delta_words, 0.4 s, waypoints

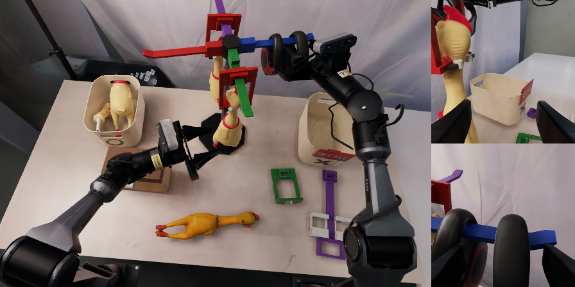R 219 452 484, -38 19 90, 92 -1 39, 68. L 0 581 294, 94 0 34, 34 -1 -94, 61. Camera 902, 2 90 44, 100 -2 0

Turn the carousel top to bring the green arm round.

R left 2 up 1 away 12 ccw 5 tipleft 1 open 1 L right 0 open 1
